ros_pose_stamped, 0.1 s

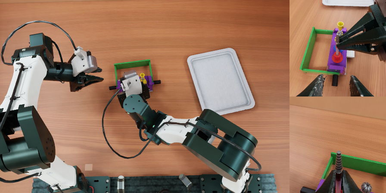R 352 91 111, 90 34 -28, 36 -93 0, 5. L 345 176 164, 16 -80 -58, -98 -19 -1, 27. Camera 17 19 892, 33 1 -95, -2 -100 -2
right_pose: {position: {x: 0.3524, y: 0.0911, z: 0.1114}, orientation: {x: -0.786, y: -0.146, z: -0.591, w: 0.107}}
right_gripper: {position: 0.0051}
left_pose: {position: {x: 0.3446, y: 0.1759, z: 0.1644}, orientation: {x: 0.686, y: -0.567, z: 0.353, w: 0.288}}
left_gripper: {position: 0.0271}

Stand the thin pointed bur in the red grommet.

right_pose: {position: {x: 0.3515, y: 0.0901, z: 0.0970}, orientation: {x: -0.784, y: -0.147, z: -0.593, w: 0.108}}
right_gripper: {position: 0.0000}
left_pose: {position: {x: 0.3446, y: 0.1757, z: 0.1647}, orientation: {x: 0.685, y: -0.567, z: 0.354, w: 0.289}}
left_gripper: {position: 0.0269}
